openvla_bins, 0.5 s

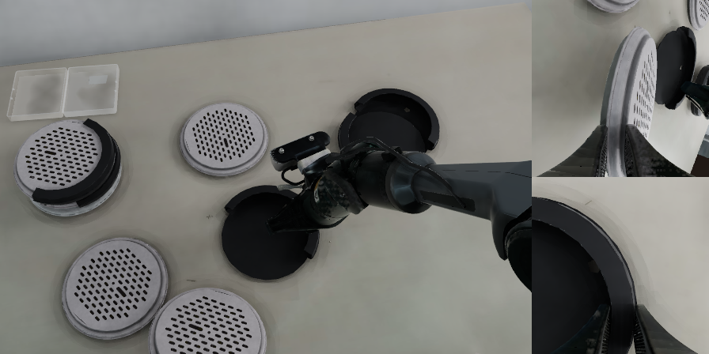R 67 55 751, -16 25 96, 90 -35 24, 18. L -110 244 581, 33 -27 91, 29 -88 -37, 14. Camera 709, 0 -51 -86

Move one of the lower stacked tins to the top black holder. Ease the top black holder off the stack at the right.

128 128 128 128 129 129 86 128 128 128 128 128 128 0
